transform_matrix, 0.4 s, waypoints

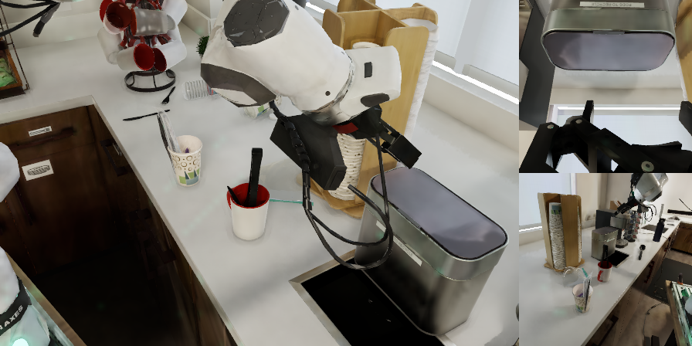R 531 -380 366, 68 -24 -69, 32 95 -1, 84. Camera -33 -613 749, 59 53 -61, 68 -73 1
matrix: -0.658 0.320 0.681 0.531 0.215 0.947 -0.237 -0.380 -0.721 -0.010 -0.693 0.366; gripper: 0.084

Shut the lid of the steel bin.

matrix: -0.657 0.321 0.682 0.532 0.215 0.947 -0.238 -0.381 -0.722 -0.010 -0.692 0.366
